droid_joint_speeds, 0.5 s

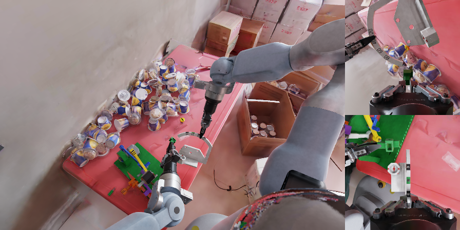R joints -68 -35 5 102 93 -42 -53, 299 -377 160, -8 49 -87, 30 -82 -49, 8. L joints -28 -79 86 -116 47 41 27, 381 -267 170, 51 -79 -35, 38 57 -73, 10. Camera 149 61 906, 34 -50 -80, -82 -57 0

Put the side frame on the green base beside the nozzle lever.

[-0.16, -0.21, -0.05, 0.00, 0.18, 0.23, -0.03, 1.00, 0.25, -0.07, -0.11, 0.21, 0.25, -0.13, 0.11, 1.00]
